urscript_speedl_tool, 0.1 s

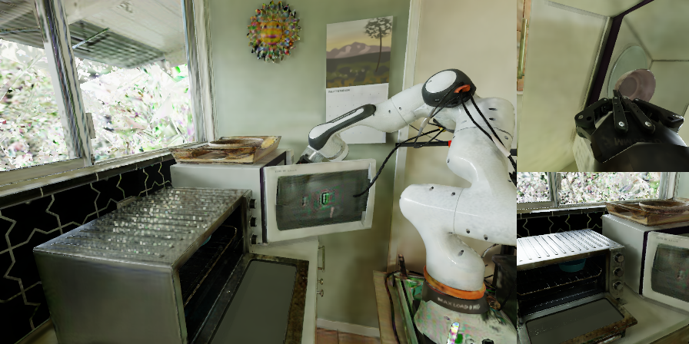R 107 331 1040, -63 78 -4, -78 -63 -4, 4. Camera 476, -1 22 97, 100 4 0

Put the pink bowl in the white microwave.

speedl(in_tool([-0.002, -0.004, -0.002, 0.00, 0.00, 0.00]), a=5)
rq_move(254)
